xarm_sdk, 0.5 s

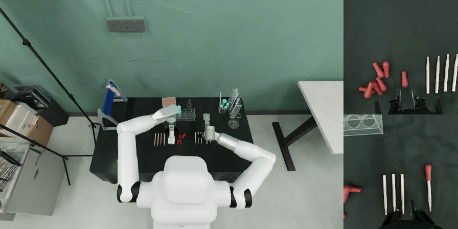R 453 -161 58, 35 1 -94, 1 -100 -1, 16. L 460 68 64, -7 -1 -100, -7 100 -1, 23. Camera -120 35 1283, 53 3 -85, 4 -100 -1
right.set_servo_cartesian([452.9, -161.1, 57.9, -179.5, -20.4, 0.6])
right.set_gripper_position(188)
left.set_servo_cartesian([460.0, 67.7, 63.7, -179.5, -3.8, -176.2])
left.set_gripper_position(275)

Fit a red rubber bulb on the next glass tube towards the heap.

right.set_servo_cartesian([455.3, -158.2, 50.0, -180.0, -20.1, 0.8])
right.set_gripper_position(196)
left.set_servo_cartesian([460.0, 67.5, 56.4, -179.4, -3.8, -176.1])
left.set_gripper_position(269)
